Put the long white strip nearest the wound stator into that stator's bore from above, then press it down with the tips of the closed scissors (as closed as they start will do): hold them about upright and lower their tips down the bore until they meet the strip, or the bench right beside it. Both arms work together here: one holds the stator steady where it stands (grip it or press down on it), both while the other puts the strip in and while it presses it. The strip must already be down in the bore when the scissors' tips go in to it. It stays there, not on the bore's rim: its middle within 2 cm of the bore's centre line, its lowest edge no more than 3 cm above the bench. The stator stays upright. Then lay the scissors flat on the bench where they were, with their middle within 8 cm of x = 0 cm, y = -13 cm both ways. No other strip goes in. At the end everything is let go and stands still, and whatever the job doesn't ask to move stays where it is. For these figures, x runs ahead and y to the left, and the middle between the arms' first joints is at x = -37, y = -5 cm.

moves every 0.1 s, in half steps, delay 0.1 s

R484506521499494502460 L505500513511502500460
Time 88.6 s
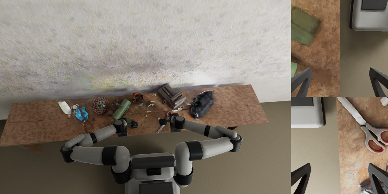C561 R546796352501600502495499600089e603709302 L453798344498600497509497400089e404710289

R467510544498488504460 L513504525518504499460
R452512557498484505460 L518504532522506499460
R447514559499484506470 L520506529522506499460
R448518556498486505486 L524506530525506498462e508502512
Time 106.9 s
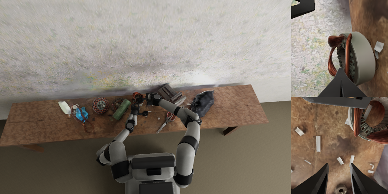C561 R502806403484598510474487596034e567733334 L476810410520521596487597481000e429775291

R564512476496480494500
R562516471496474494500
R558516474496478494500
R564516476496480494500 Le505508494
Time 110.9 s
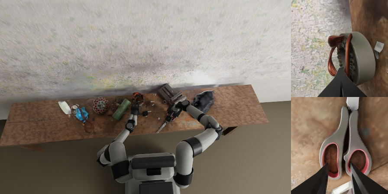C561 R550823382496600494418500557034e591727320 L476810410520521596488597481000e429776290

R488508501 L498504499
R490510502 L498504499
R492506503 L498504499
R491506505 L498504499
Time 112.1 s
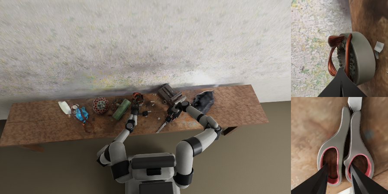C561 R550826382496600493418500557027e590728321 L476810410520521596488597481000e429776290

R496502500500500500481 L498504499
R496502500500500500490 L498504499
R496500500500500500490 L498504499
R496500500500500500490 L498504499
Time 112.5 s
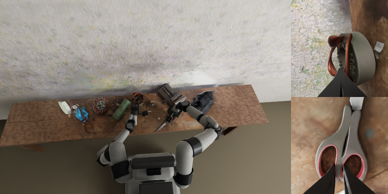C561 R550826382496600494418500557011e590728321 L476810410520521596488597481000e429776290

L498504499
L498504499
L498504499
L498504499
L498504499
L498504499
L498504499
L498504499
R500486500 L498504499
R500474500 L498504499
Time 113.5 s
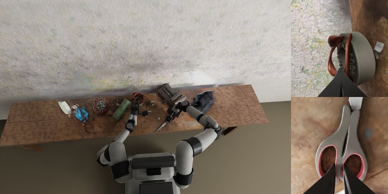C561 R550826382496600494418500557011e591728321 L476810410520521596488597481000e429776290

R489440515514490498490 L498504499
R486410531528482495490 L498504499
R477392547536478494490 L498504499
R474392552536480494490 L498504499
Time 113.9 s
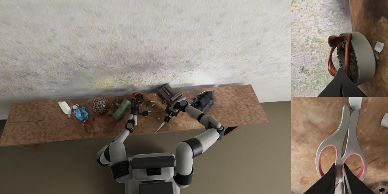C561 R545816384497600503413496548011e592722319 L476810410520521596488597481000e429776290

R469396550536480494490 L498504499
R464402545533478495490 L498504499
R461400548533478495490 L498504499
R458398549535478496490 L498504499
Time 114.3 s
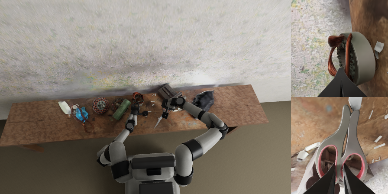C561 R537797393498597526406489533011e592714318 L476810410520521596488597481000e429776290

R447398549535478496490 L498504499
R446398552535478496490 L498504499
R438402551534476498490 L498504499
R435408547534476498490 L498504499
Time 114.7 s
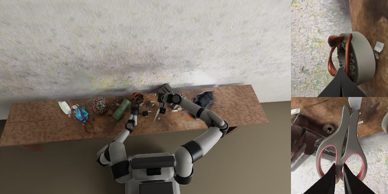C561 R527780402496589546402487515011e590709320 L476810410520521596488597481000e429776290

R433418542535476496490 L498504499
R429422540535476496490 L498504499
R428430538534476498490 L498504499
R427434540534476498490 L498504499
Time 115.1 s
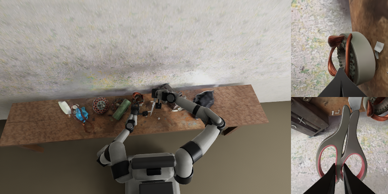C561 R514766411489576564401489496011e586707323 L476810410520521596488597481000e429776290

R432446535532478497490 L498504499
R434454534532478497490 L498504499
R460470521521486498490 L498504499
R461478518521486498490 L498504499
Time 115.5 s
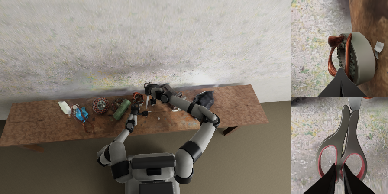C561 R500757417479561576403493478011e581709327 L476810410520521596488597481000e429776290

R452480524528482497490 L498504499
R438484525532478497490 L498504499
R434492519530476496490 L498504499
R441500515530478496490 L498504499
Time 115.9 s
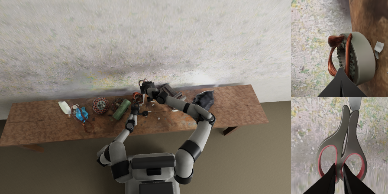C561 R490754422469546583406501465011e577711330 L476810410520521596488597481000e429776290

R445502515530478496490 L498504499
R447508511530478496490 L498504499
R450512513530478496490 L498504499
R465534504523482497490 L498504499
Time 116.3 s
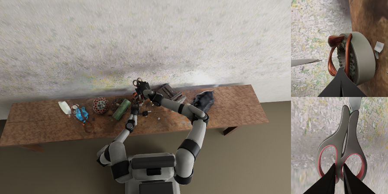C561 R479755424457528586413514452011e571717333 L476810410520521596488597481000e429776290

R481548498516488498490 L498504499
R495542498510494498490 L498504499
R500532500e488498503 L498504499
R502522501e486488502 L498504499
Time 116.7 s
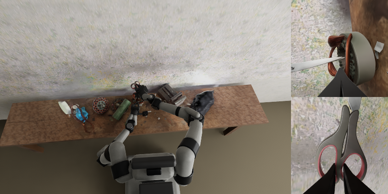C561 R475765424451520585417520447011e568724334 L476810410520521596488597481000e429776290

R501510503 L498504499
R503506503 L498504499
R503510503 L498504499
R504510502e490488502 L498504499
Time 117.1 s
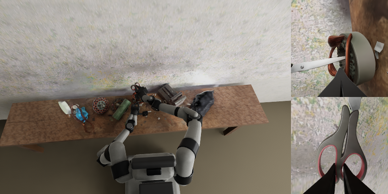C561 R475768423450519584418520447011e566723335 L476810410520521596488597481000e429776290

R505510502e488484501 L498504499
R503502503 L498504499
R502488510 L498504499
R502496505 L498504499
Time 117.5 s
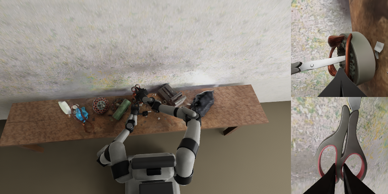C561 R475773422450520584418520446011e564723335 L476810410520521596488597481000e429776290

R506500505 L498504499
R505498504e493486501 L498504499
R505498504e493486501 L498504499
R504494506 L498504499
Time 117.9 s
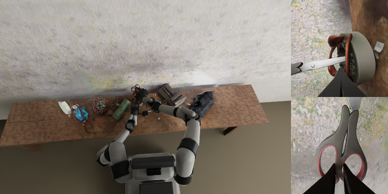C561 R475774422450520584418520446011e563723335 L476810410520521596488597481000e429776290

R504484511 L498504499
R505484509 L498504499
R505486509 L498504499
R504488506 L498504499
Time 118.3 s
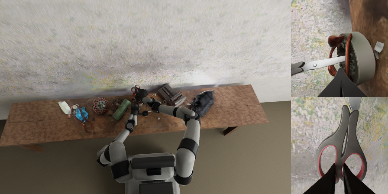C561 R475774422450520584418520446011e563722335 L476810410520521596488597481000e429776290

R505496504 L498504499
R505498504 L498504499
R504500502 L498504499
L498504499
L498504499
R500504500 L498504499
R500508500 L498504499
R501512498 L498504499
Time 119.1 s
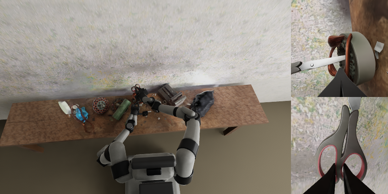C561 R475772423450519584418520447011e563722335 L476810410520521596488597481000e429776290

R498516495 L498504499
R494520493 L498504499
R494516495e488496501 L498504499
R494514493e488494503 L498504499
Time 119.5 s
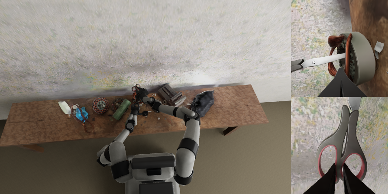C561 R476774423451519585417520448011e562722335 L476810410520521596488597481000e429776290

R494512493 L498504499
R495512496 L498504499
R497516497 L498504499
R498518495 L498504499
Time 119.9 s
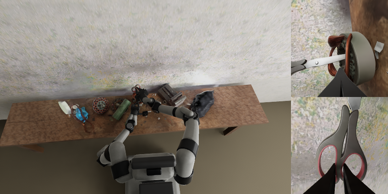C561 R475775423451518585417520447011e561722336 L476810410520521596488597481000e429776290

R497518492 L498504499
R497522492 L498504499
R496526489 L498504499
R500500500500500500490 L498504499
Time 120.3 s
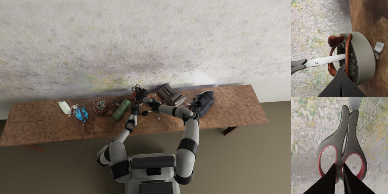C561 R475775424451517585417520448011e561722336 L476810410520521596488597481000e429776290

L498504499
L498504499
R499508497 L498504499
R498506499 L498504499
R497502501 L498504499
R498496504 L498504499
R498492505 L498504499
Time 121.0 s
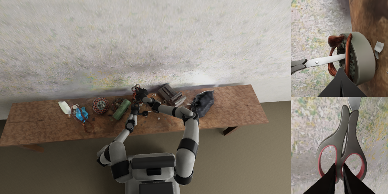C561 R475775424451518585417520448011e561722336 L476810410520521596488597481000e429776290

R497458507 L498504499
R495424506 L498504499
R493384510 L498504499
R499374513 L498504499
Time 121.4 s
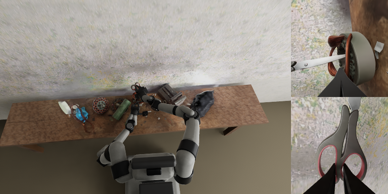C561 R475766425451519585417520448011e561717336 L476810410520521596488597481000e429776290

R503424508 L498504499
R503472503e497476497 L498504499
R501506498e496494500 L498504499
R501506498 L498504499
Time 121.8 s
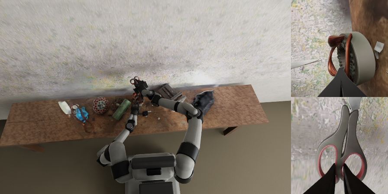C561 R475753426451518586417521448011e563709334 L476810410520521596488597481000e429776290

R496494500 L498504499
R496494500 L498504499
R496498498 L498504499
L498504499
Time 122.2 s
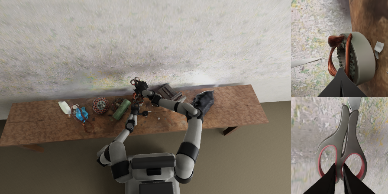C561 R475754426451518585417520448011e563708334 L476810410520521596488597481000e429776290

L498504499
R505494498493504501490 L498504499
R513490495486510502490 L498504499
R532484488477518503490 L498504499
R554484487472524503490 L498504499
R570488486471526502490 L498504499
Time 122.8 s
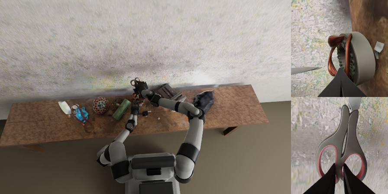C561 R477753423457528585413511452011e565705333 L476810410520521596488597481000e429776290

R574492483471526502490 L498504499
R575496479469524501490 L498504499
R574500477469524501490 L498504499
R578506474471524502490 L498504499
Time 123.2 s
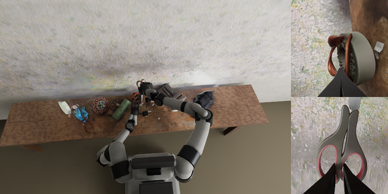C561 R489752419469547583406499466011e572698328 L476810410520521596488597481000e429776290

R577514471471524502490 L498504499
R575526470471524502490 L498504499
R571530473471524502490 L498504499
R548522480480516500490 L498504499
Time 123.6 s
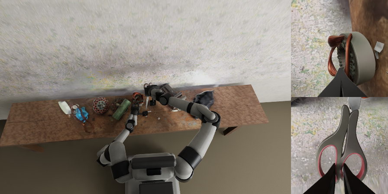C561 R503756413481564575402491482011e578695323 L476810410520521596488597481000e429776290

R544528480482514501490 L498504499
R545542472478516501490 L498504499
R546544475478514499490 L498504499
R546552477479514502490 L498504499
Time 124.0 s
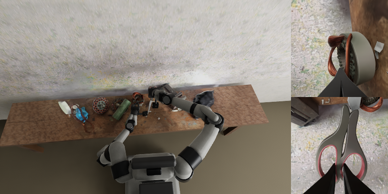C561 R510761409487573567401488494011e581695321 L476810410520521596488597481000e429776290

R545562472477516503490 L498504499
R548564471476516500490 L498504499
R545564472476516500490 L498504499
R544564471476518500490 L498504499
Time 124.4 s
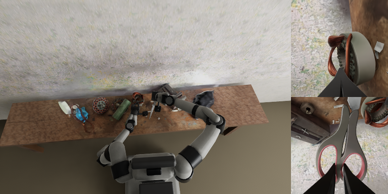C561 R517772403490582557401485505011e583697320 L476810410520521596488597481000e429776290

R545564472476518500490 L498504499
R545566472476516500490 L498504499
R545570472476518500490 L498504499
R544568471476516500490 L498504499
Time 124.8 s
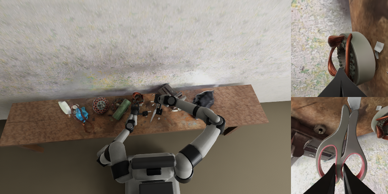C561 R523783399494589545403485518011e585700321 L476810410520521596488597481000e429776290

R542568471475516502490 L498504499
R544568470475518502490 L498504499
R542564471476516500490 L498504499
R540564470476514500490 L498504499
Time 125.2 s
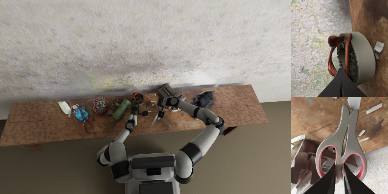C561 R530795394497595531406487531011e586705321 L476810410520521596488597481000e429776290

R538566469475516502490 L498504499
R533560471478516501490 L498504499
R531560470475514502490 L498504499
R529562469474514504490 L498504499
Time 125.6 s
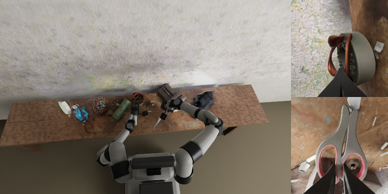C561 R537807389499599516410492543011e586711322 L476810410520521596488597481000e429776290

R528558473477514503490 L498504499
R521552472479512502490 L498504499
R514542478482508501490 L498504499
R513534482486506502490 L498504499
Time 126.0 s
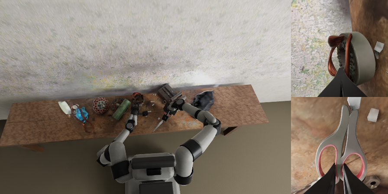C561 R542817385498600503415497552011e586716323 L476810410520522596488597481000e429776290

R510530483488506501490 L498504499
R509524484488506501490 L498504499
R503520488493502501490 L498504499
R501516494 L498504499
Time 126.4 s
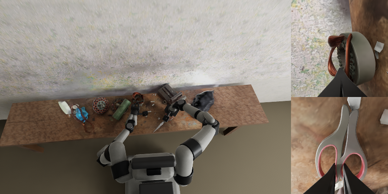C561 R545822383497600496417499556011e585720324 L476810410520521596488597481000e429776290

R499516493496500500490 L498504499
R501516494 L498504499
R501514494 L498504499
R501514494 L498504499
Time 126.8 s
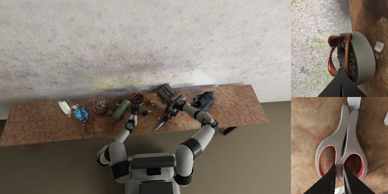C561 R545825383496600495418500557011e585721325 L476810410520521596488597481000e429776290

R501514494 L498504499
R500508496 L498504499
R500506496 L498504499
R500506496 L498504499
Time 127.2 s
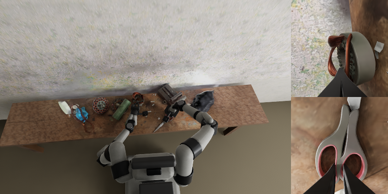C561 R545826383496600494418500557011e584722325 L476810410520521596488597481000e429776290

R501506494 L498504499
R501506494 L498504499
R501506494 L498504499
R500506496 L498504499
R500504496 L498504499
R502504496 L498504499
R501502498 L498504499
R501502498 L498504499
R502502496498500499518 L498504499
R501502498498500499518 L498504499
R501502498498500499515 L498504499
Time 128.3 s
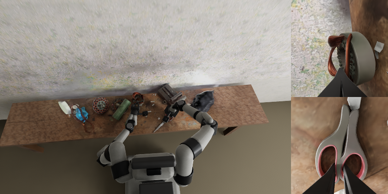C561 R544826383496600494417500556019e584723325 L476810410520521596488597481000e429776290

R503500497 L498504499
R506500496 L498504499
R504500495 L498504499
R503500497 L498504499
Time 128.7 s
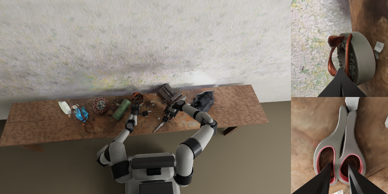C561 R544826383496600494417500556027e584722325 L476810410520522596488597481000e429775290

R503474497 L496480485
R503446497 L493456473
R505436502 L490452465
R504438515505502502500 L485458471
R503450512 L488472473
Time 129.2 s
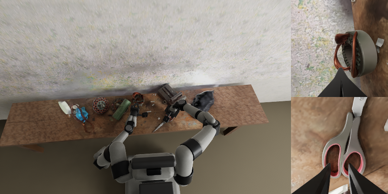C561 R545820380497600492417502556027e586718323 L476804404520523595487597479000e424774286

R503460508 L493478477
R501464507 L492478483
R501470507 L494478489
R499472508 L495480491
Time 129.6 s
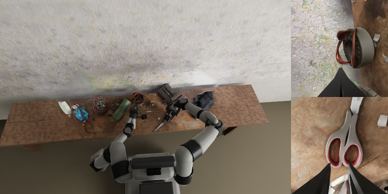C561 R546815380496600492418501557027e588715322 L475802400520523595487597479000e421772283

R499476508 L496480494
R499476508 L494480493
R499476508 L496480494
R499476508 L496480494
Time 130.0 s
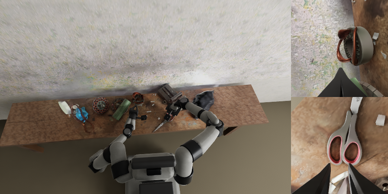C561 R546812380496600492418501557027e588713321 L474801397520524595487597479000e419771281

R499478508 L497480497
R499482508 L496484500
R499486508 L497486503
R497486507 L498486504
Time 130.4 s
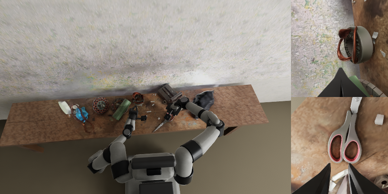C561 R546811380496600492418501557027e589712321 L474801396520524595487597479000e418770281

R497486507 L498484504
R497490507 L498484504
R500494504 L498486504
R499496502 L498492504
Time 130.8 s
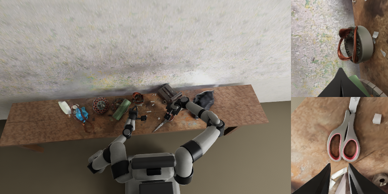C561 R546810381496600493417501556027e589712321 L474800396520524595487597479000e418770280

R499498502 L499494502
R498498504 L499496502
L499496502
L499496502
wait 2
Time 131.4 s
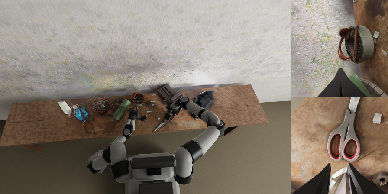C561 R546809381496600493418501557027e589712320 L474800396520523595487597479000e418770280

hold
hold
hold
hold
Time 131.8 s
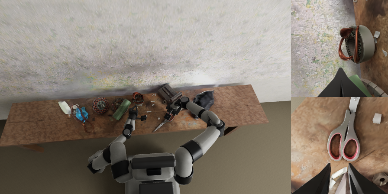C561 R546809381496600493418501557027e589712320 L474800396520523595487597479000e418770281

hold
hold
hold
hold
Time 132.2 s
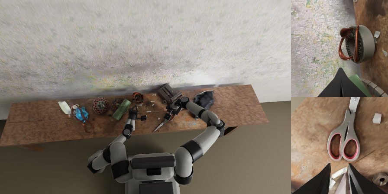C561 R546809381496600493418501557027e589712320 L474800396520523595487597479000e418770281

hold
hold
hold
hold
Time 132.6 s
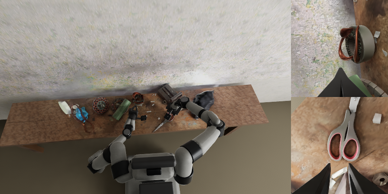C561 R546809381496600493418501557027e589712320 L474800396520523595487597479000e418770281

done
